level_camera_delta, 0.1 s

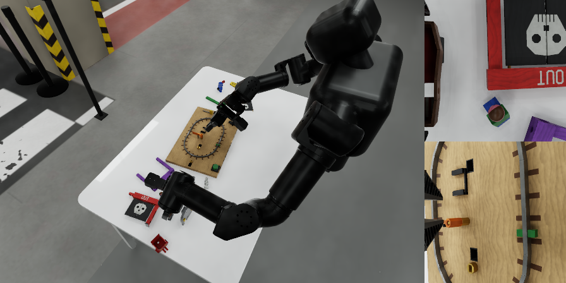R -22 991 892, -47 86 20, -41 -1 -91, 20. L -175 1048 483, -23 97 9, 37 0 93, 100. Camera 1082, 0 78 63, 100 0 0

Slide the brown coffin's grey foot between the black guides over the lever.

R500500500500500500501 L498507501
